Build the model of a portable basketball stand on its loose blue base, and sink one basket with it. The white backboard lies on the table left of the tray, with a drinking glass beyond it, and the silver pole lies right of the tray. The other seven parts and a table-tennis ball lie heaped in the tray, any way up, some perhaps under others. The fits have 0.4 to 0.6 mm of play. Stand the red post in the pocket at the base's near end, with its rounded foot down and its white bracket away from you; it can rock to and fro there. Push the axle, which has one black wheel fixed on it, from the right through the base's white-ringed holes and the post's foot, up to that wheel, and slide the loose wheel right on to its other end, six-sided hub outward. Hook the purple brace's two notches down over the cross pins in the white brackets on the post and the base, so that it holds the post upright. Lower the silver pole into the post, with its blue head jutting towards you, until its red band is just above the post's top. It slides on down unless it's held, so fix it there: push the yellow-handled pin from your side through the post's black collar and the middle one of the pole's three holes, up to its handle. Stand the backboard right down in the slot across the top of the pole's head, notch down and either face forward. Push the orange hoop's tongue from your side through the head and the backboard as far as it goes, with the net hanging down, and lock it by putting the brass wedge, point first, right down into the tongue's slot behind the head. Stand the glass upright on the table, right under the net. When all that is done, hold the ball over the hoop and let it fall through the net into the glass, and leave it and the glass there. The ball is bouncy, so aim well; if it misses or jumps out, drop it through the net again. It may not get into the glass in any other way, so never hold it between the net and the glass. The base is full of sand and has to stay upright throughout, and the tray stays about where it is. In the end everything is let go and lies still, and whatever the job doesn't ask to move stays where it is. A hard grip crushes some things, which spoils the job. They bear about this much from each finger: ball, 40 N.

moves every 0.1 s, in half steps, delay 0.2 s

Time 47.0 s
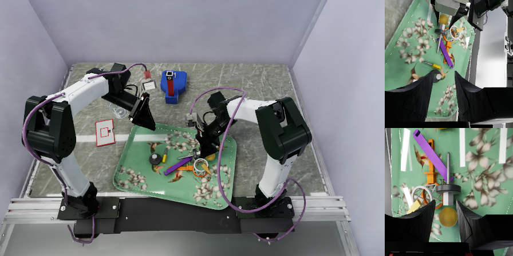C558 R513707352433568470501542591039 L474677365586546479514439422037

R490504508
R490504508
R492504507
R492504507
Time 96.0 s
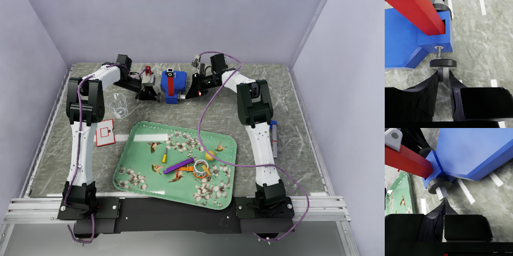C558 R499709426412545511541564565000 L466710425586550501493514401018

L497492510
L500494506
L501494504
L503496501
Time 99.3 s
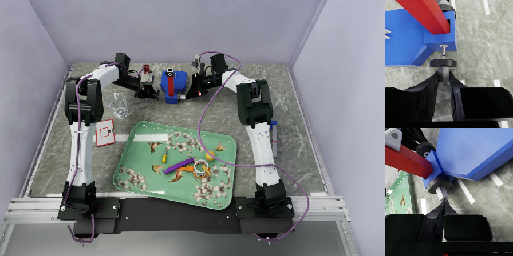C558 R499709426412545511541564565000 L466709427587550503494517402018

L506506500
L504506500
L504508500
L504506500
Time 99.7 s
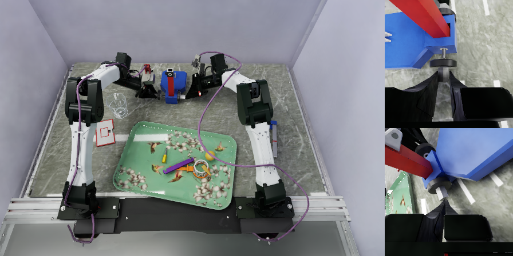C558 R499709426412545511541564565000 L467708426587550503494517402018

L504506500
L503504501
hold
hold
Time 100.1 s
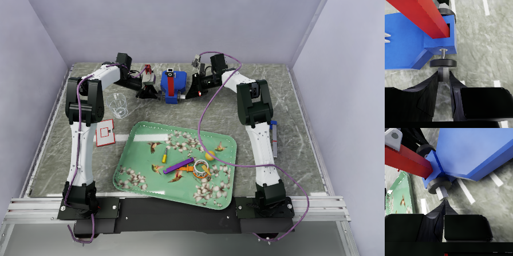C558 R499709426412545511541564565000 L467709426587549503494517402018

hold
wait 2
L500502500
L504502499
L506500498
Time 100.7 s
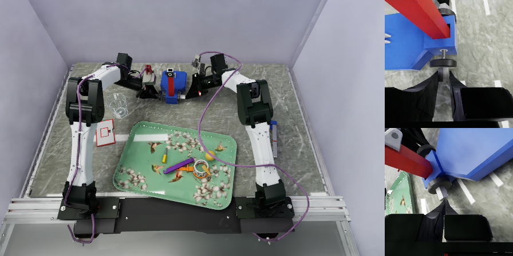C558 R499709426412545511541564565000 L468709427587550503494517402018

L508500499
L509498501
L507498502
L507498502
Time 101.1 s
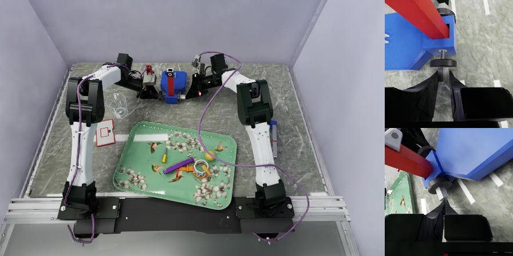C558 R499709426412545511541564565000 L468709426587550503494517402018

L507498502
L506498500
L506498500
L504500500
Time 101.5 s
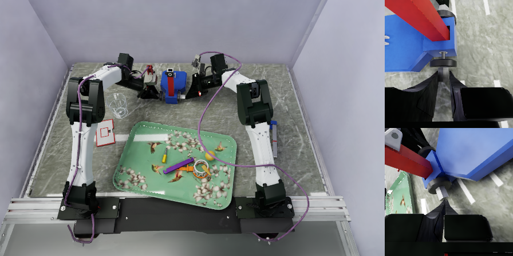C558 R499709426412545511541564565000 L469709426587550503494517402018

L504500500
hold
hold
hold
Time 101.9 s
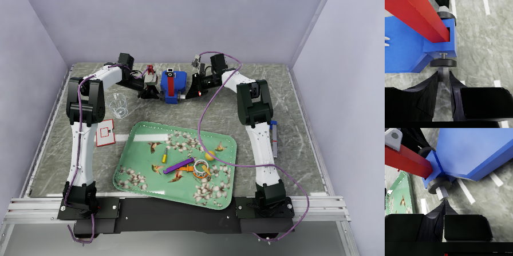C558 R499709426412545511541564565000 L469709426587550503494517402018

hold
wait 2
R500500500500500500508 L502500499500500500508
L504500499
L506500500
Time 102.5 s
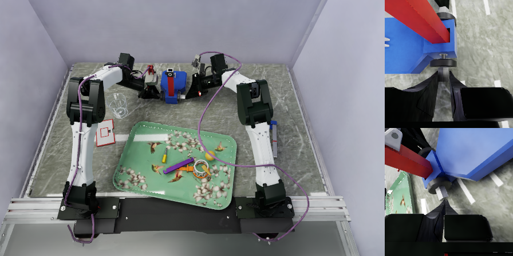C558 R499709426412545511541564565000 L470709426587550503494517402018

L508500499
L508500499
L508500499
L506500500
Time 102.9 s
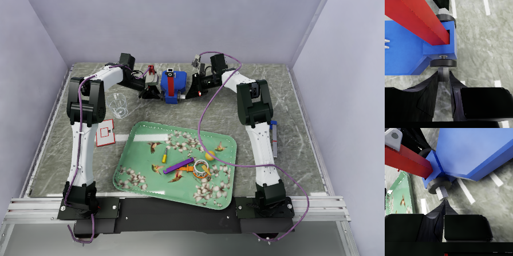C558 R499709426412545511541564565000 L471709426587550503494518402018

L506500500
L508500499
R498500501 L508500499
L506500500
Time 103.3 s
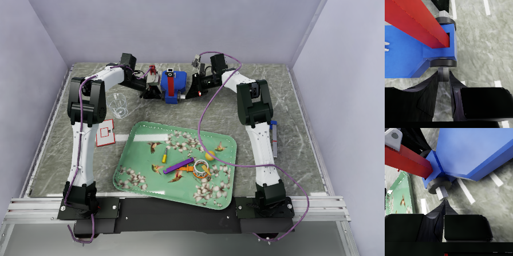C558 R499709426412545511541564565000 L472709426587550503494517402018

L506500500
hold
hold
hold
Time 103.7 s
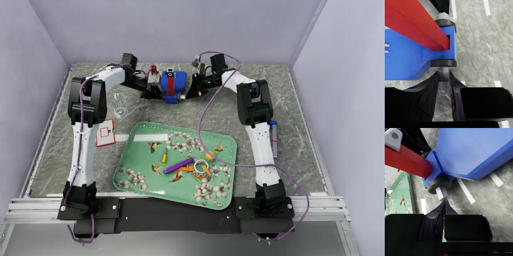C558 R499709426412545511541564565000 L473709426587550503494517402018

hold
R506500500502498499490 L503500501500502500515
R516498496 L502500499500502500515
R526500494 L494496496498502501512
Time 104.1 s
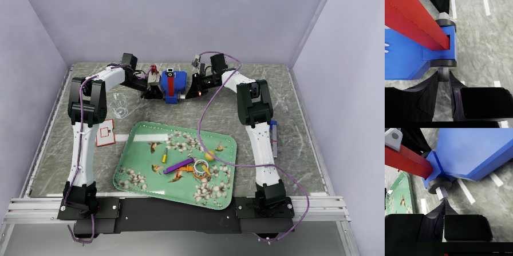C558 R499709427412545511541564565000 L473709426587550503494517402020

R537500490 L484496493
R546500491 L468486491496502501500
R550500491 L453476490
R541498488 L443466497
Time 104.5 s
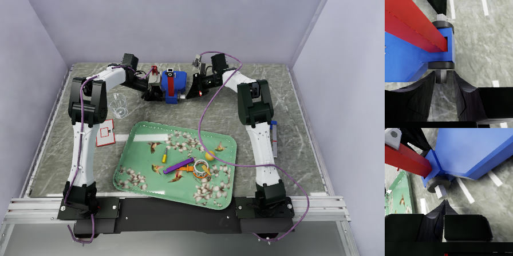C558 R501709427412546511541564565000 L473709425586550502493516401032

R529498486 L432458503502498499500
R515496483 L438460507
R508494482 L452466508
R507494484 L472474507
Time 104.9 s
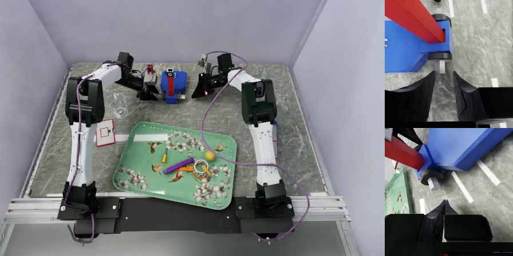C558 R506710428412546512542563565000 L467707424586552502493515401032

R508494486 L484482504
R506494487 L489492500
R506494487 L489494500
R506494487 L491492504
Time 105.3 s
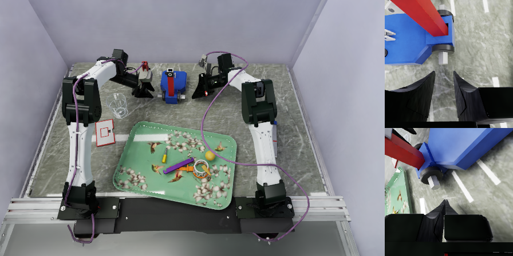C558 R506710427412546512542563565000 L464704425585552502493516402032

R506494489 L491492504
R506494493 L491492504
R502486499 L491496504
R499482503 L496500501
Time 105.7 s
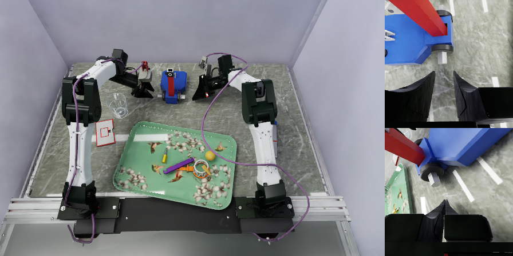C558 R507711426412546510540565565000 L463703425585552502493516402032

R497482503
R497484503 L506506498
R498492501 L506508498
L503510497
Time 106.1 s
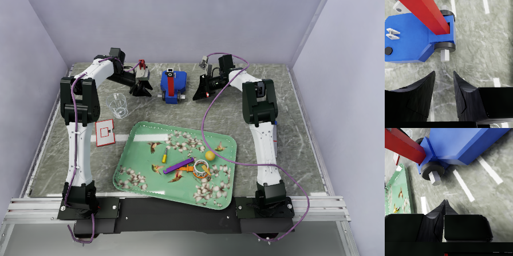C558 R507710426412546510540564565000 L462702426586551503493517402032

R498504501 L503510497
R498506501 L503510497
R498506501 L503510497
R498506501 L501510497
R500506500 L501510497
R500506500 L501510497
R498504501 L501510497
R498504501 L499510498
R500504500 L499508498
R500504500 L500508500
R500504500 L500504500
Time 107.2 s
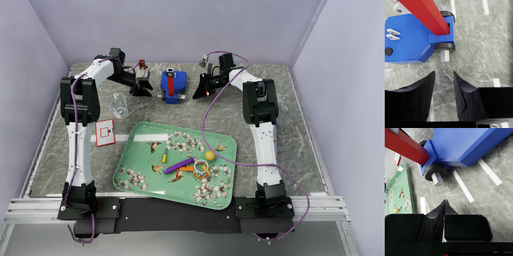C558 R507709426411545510540564566000 L462702426586550503493517402032

R500504500
R500504500
R498504501
hold
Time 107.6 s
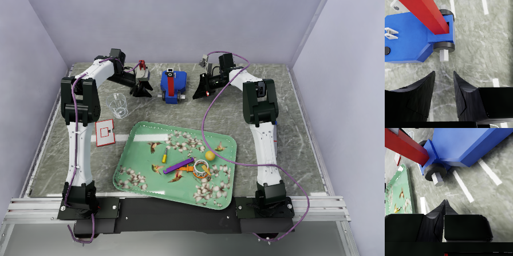C558 R507709426411545510540564566000 L462703425586550502493516402032

R494504502499502498500 L499502503489490500467
R489506504 L497506503479480502467
R483504505 L498512507460466501479
R478504509 L498518507445454502500
R469504508 L497520510434442502500
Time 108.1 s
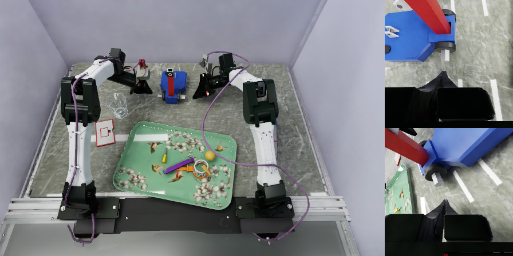C558 R507708426411545510540564566000 L462703426586550504497512401000

R460504507 L498526512426436503500
R461504509 L500530511428438503500
R466504513504502499500 L503528514432440503500
R478506515 L509526512449452503500
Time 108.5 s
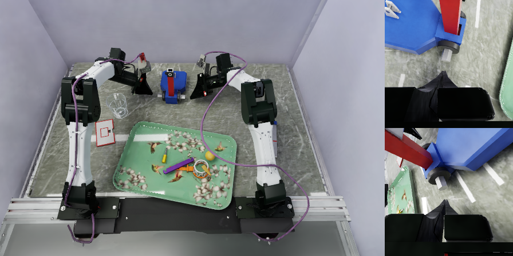C558 R503708425411545509539565565000 L462704427586551509520483404000

R488506518503504497500 L514522509463462504500
R492508518503504497500 L517516506478476504500
R494508517503504497500 L519510505487484505500
R495512515503504497500 L515506505494490507500
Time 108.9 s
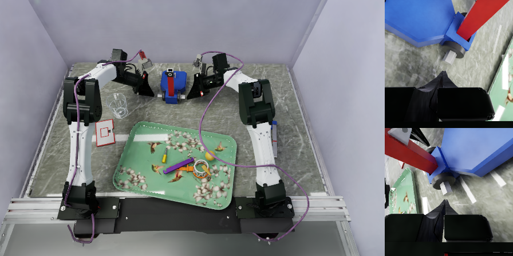C558 R500707425411544509538565565000 L464708427584553513539458418000

R494514513502504495500 L510508505498494505500
R494514513502504495500 L504508505500494506500
R496514512 L498508505500496506500
R495510510 L498508505500496506500
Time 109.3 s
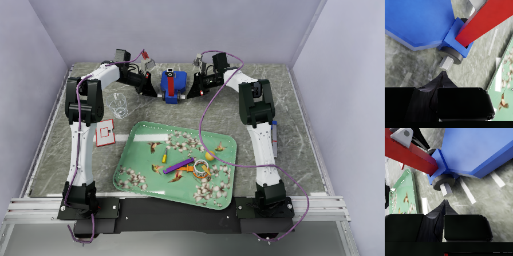C558 R500707425411544509539565565000 L467707427584553513541456420000

R498504505 L498506505502496506500
L496506506502496506500
R501496502 L498506505502496506500
R500496500 L498502505
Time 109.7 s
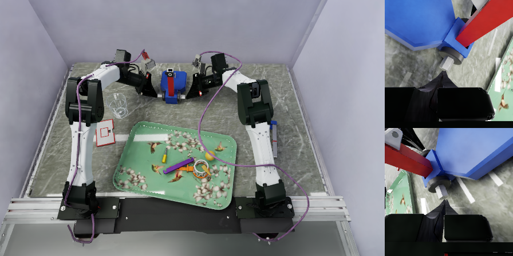C558 R500709427412546511541564565000 L467708427583554514542456420000

R500496500
L501496502
L500494500
L500494500
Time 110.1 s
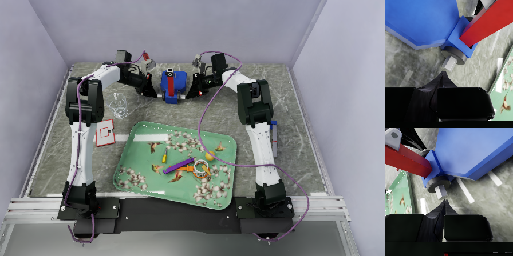C558 R500709427412546511541564565000 L467709428582555515544457421000

L500494500
L501492502
L501492502
L503490501
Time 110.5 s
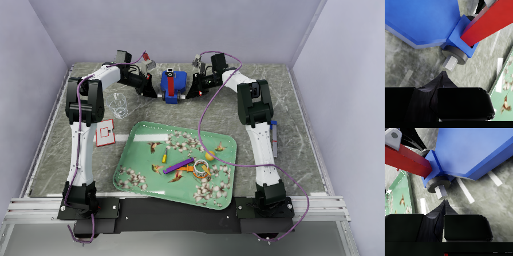C558 R500709427412546511541564565000 L467710427582556515544457421000

R498496501 L504492500
R496496500 L507492502
R496496500 L507492502
R496498500 L509492501
R494498500 L507492502
R494498500 L507492502
R492498501 L509494501
R494500500 L509494501
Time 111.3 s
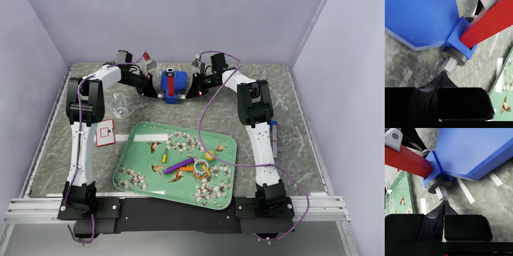C558 R499709427412546511541564565000 L467710427582555515544457421000

R496500500 L506494500
R496500501 L506492500
R496500500 L506492500
L506492500
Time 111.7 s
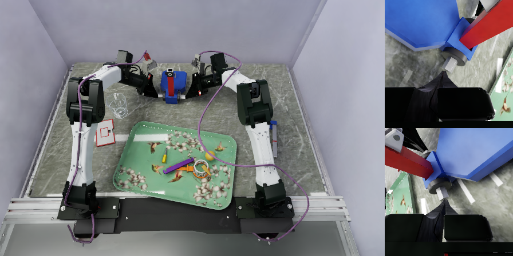C558 R499709427412546511541564565000 L468710428582556516544457421000

L506492500
L506492500
L506492498
L506492498
L504492499
L504492499
L504492499
L504492499
R506500498501498502500 L497494497
R513498495 L490496495499504498500
R526500494 L477496496
R538500492501496502500 L466496496
R548500492 L455494500
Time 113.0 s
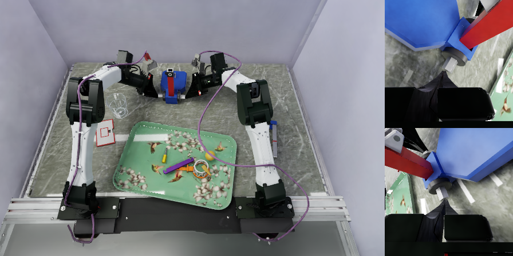C558 R499709427412546511541564565000 L468710427581556515544457421000

R554500490 L449492507
R554500490494500502500 L448490514
R551498488492500501500 L450490520504496499500
R539498485492500501500 L459496516
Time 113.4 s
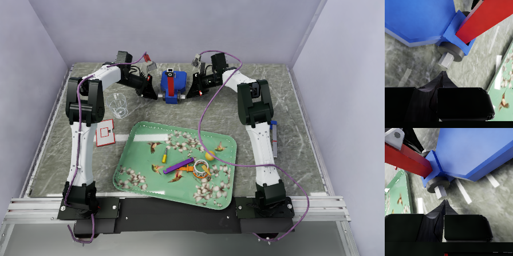C558 R501709428412546511540561568000 L466710425582556513542456421000

R529498480493498503500 L468502511
R524496480493498503500 L473502508
R522496480493498503500 L473502508
R523494482493498503500 L473502508
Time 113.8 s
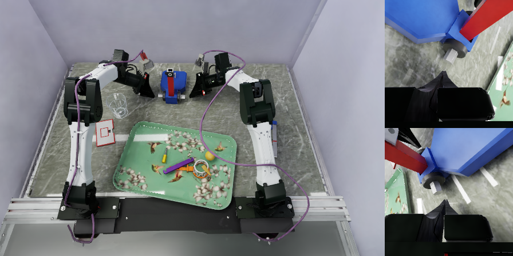C558 R503709428412546512541561568000 L464708427582556514543457420000

R523494482493498503500 L473502508
R521492483493498503500 L476502510
R517490489 L482502509
R509484494 L493504505
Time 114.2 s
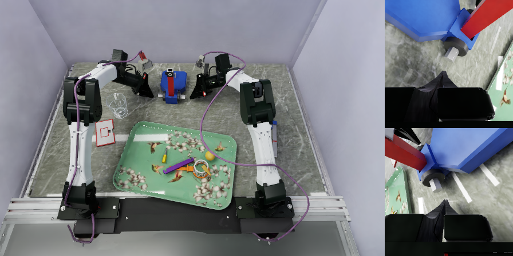C558 R505710427412546511541563566000 L462708427581556515543457421000

R499482498 L502510499
R496486500 L506516493
R496492500 L504516494
R496500501 L505516496
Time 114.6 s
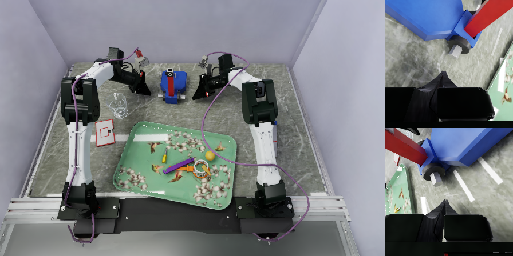C558 R507709426411545510540564565000 L460706428582555516544459420000

R496504500 L505516496
R496504501 L505514496
R498504501 L501510497
R499504503 L500504500
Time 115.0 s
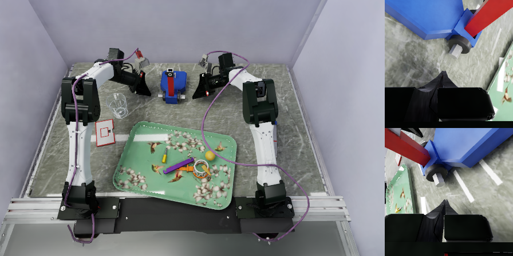C558 R507708426411545510540564566000 L460708428582555515544458421000

R499504503
R499504503
R501504502
R501504504
R501504502
R501504502 L503492490499500503536
R499504503 L505484479498500507536
R501504502 L511462453496502512530
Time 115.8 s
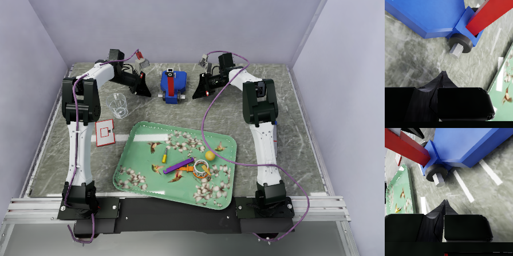C558 R507708426411545510540564566000 L460708428582555515544457421003

R501504502 L521440427497502519500
L528408403503504525500
L534382394511504528500
L533392386517502528500
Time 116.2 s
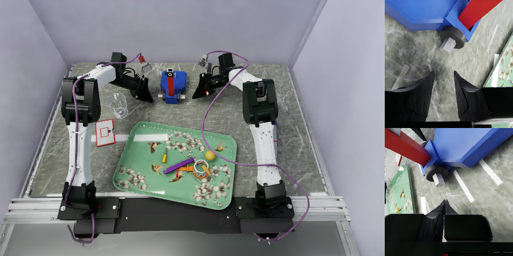C558 R507708426411545510540564566000 L462709421580559510544454423035

L529422381515500528500
L526472376514496529500
L528508379515494526500
L528532379517490526500
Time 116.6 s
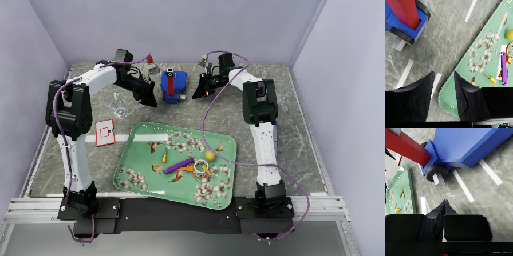C558 R507708426411545510540564566000 L469693401575566509543463417035

L529538383518488523500
L531532389521484520500
L535524392524482516500
L534514390525480514500
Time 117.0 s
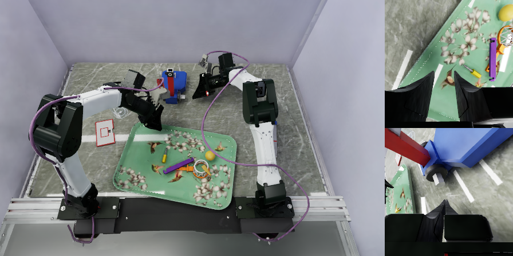C558 R507708426411545510540564566000 L475700376566574507544468416035

L535504387526478511500
L531492398526480505500
L528486407526482501500
L516486438520484496500
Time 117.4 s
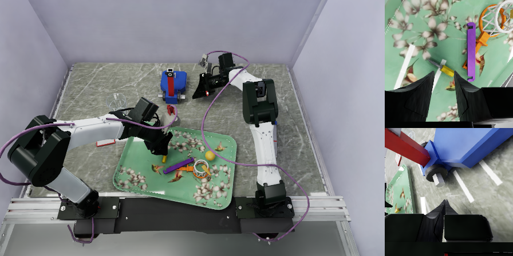C558 R507708426411545510540564566000 L482704351561579510544477413035

L508488460517486495500
L501492491514486497500
L495496510512486497500
L496496517510486498500
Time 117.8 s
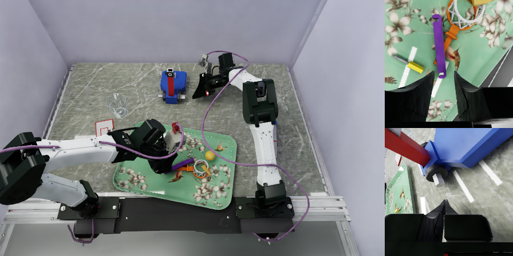C558 R507708426411545510540564566000 L486703336561578514543482412035

L496496517510488498500
L495498515510488498500
L495498515510490498500
L496496512508492499500
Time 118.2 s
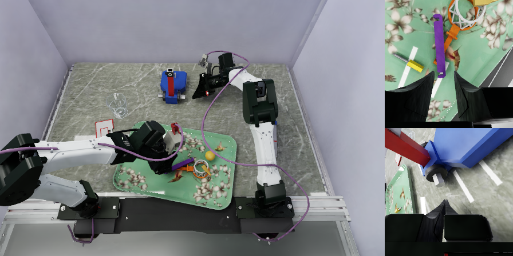C558 R507708426411545510540564566000 L486703337561578516545483412035

L500494511506494498500
L501494508
hold
hold
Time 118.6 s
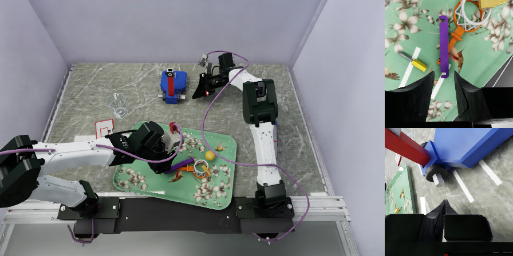C558 R507708426411545510540564566000 L485702338560577521548486414035

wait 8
L509506501501502497500
L517508506500502496500
L530520512502500493500
L541532518502500493500
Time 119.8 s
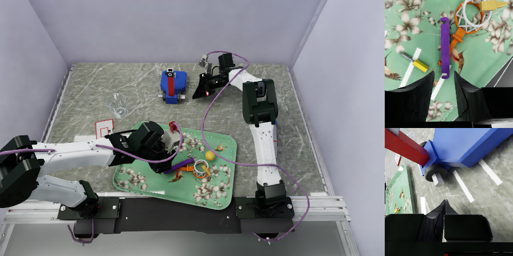C558 R507708426411545510540564566000 L485702339561576522549486414035

L543546515499500496500
L541550512
L535538508499502496500
L530528505499502496500
